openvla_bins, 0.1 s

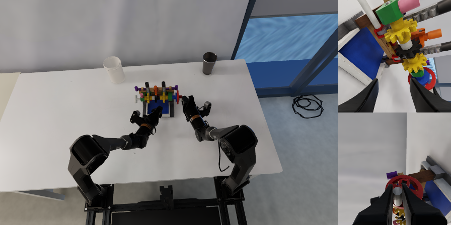R 77 -66 980, -33 -71 62, -1 66 75, 13. L -57 -3 989, 34 -57 75, 42 -62 -66, 50. Camera 979, -3 -49 -87

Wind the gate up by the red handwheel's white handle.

128 128 128 130 128 128 28 128 128 128 128 128 128 129
